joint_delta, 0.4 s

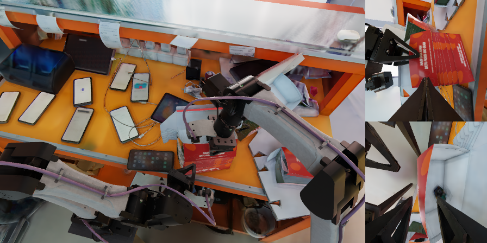R joints 48 118 114 -80 -14 -60, 247 26 185, -12 23 -97, 95 32 -4, 46. L joints -85 68 21 13 -63 55, 170 69 170, 92 -30 -25, -26 2 -97, 0. Camera -97 37 812, 54 12 -83, 22 -97 0

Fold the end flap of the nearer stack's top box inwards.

R503488485500501503481
